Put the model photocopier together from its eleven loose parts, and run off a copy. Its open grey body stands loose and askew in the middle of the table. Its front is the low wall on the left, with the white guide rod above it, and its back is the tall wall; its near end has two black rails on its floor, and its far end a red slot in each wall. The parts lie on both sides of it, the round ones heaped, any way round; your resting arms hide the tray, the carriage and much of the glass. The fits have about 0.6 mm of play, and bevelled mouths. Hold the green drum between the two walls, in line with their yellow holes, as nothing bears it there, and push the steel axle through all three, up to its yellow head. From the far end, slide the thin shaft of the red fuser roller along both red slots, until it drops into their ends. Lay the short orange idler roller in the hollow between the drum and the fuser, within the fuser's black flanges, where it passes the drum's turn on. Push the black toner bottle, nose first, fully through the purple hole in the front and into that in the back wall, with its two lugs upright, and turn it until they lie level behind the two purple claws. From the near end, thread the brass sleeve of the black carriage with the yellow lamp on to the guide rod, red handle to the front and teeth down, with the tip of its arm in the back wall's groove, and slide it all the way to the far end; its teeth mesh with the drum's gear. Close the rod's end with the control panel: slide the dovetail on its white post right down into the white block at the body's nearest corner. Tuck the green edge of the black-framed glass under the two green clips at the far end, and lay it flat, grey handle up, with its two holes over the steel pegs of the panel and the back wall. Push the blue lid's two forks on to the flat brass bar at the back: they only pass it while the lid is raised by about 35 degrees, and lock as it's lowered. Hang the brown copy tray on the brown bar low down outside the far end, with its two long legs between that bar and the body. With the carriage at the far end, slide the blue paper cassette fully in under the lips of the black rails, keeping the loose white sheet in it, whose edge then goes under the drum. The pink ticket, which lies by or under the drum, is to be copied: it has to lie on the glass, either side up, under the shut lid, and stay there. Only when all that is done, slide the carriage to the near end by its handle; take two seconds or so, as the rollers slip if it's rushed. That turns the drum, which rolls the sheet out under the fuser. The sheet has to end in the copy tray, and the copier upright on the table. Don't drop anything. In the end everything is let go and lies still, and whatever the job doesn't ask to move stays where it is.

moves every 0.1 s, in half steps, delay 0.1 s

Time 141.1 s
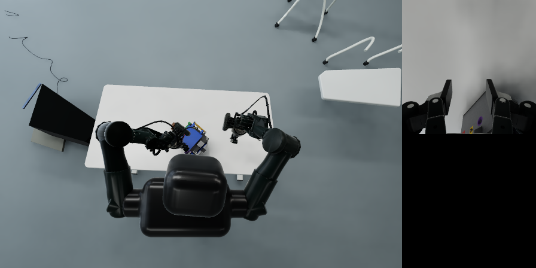C572 R549781343490599510479507403045e574671299 L478779329519596521575500434025e425668307

L498514502506500496500
L500514502506500496500
L500514500506500496500
L498514498506500496500
L498510500
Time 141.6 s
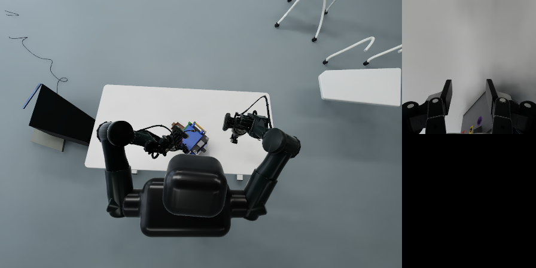C572 R549781343490599510479507403045e574671299 L478782329523594526575500433025e426670308

L500504500
L500500504
L500500504
L500500504
L500500504
L500500504
L500500504
L500500504
L500500504
L500500504
L500500504
L500500504
L500500504500500500514
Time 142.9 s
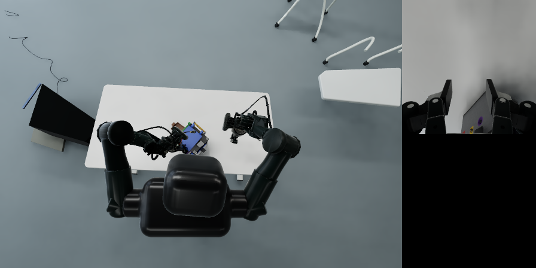C572 R549781343490599510479507403045e574671299 L478783329524593527575500433025e425671308

L500500504500500500513
L500500500500500500508
hold
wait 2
L496504494507500493500
L493508491515500485500
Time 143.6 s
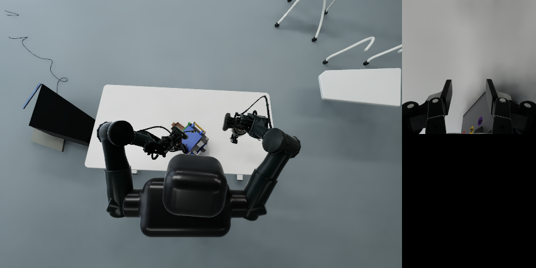C572 R549781343490599510479507403045e574671299 L478783330525592529574501433037e425671309

L489512483515500485500
L487510485515500485500
L491508487509500489500
L489510489509498491500e509518507
L493508491515500487500e509528509
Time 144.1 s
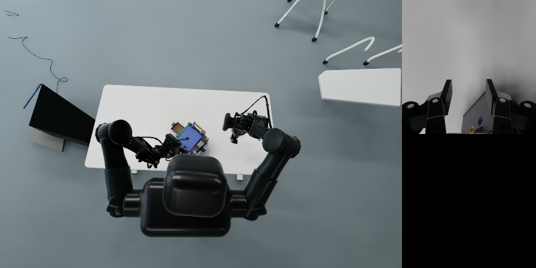C572 R549781343490599510479507403045e574671299 L476784327536584540574500433037e422676310

L493510485509502491500
L493508489502498496463
L500502496500498498463
L500502498500500500476
L500502498500500500476
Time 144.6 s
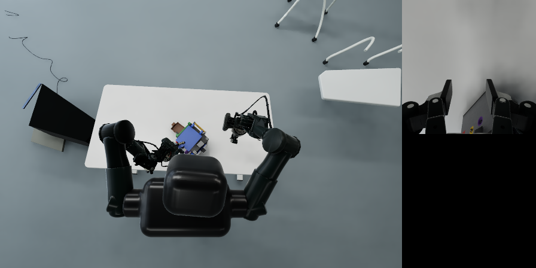C572 R549781343490599510479507403045e574671299 L475785326542578546574500433025e423680311

L500502498498500500476
hold
hold
hold
hold
